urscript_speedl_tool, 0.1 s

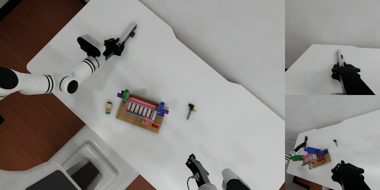R 174 679 -132, -5 87 49, 73 37 -58, 0. L -101 809 342, 48 56 68, 82 0 -58, 27. Camera 843, 0 99 13, 100 0 0

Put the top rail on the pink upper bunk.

speedl(in_tool([0.000, 0.000, 0.000, 0.00, 0.00, 0.00]), a=5) # right
rq_move(255) # right
speedl(in_tool([0.004, -0.004, 0.006, 0.05, 0.06, 0.01]), a=5) # left
rq_move(179) # left
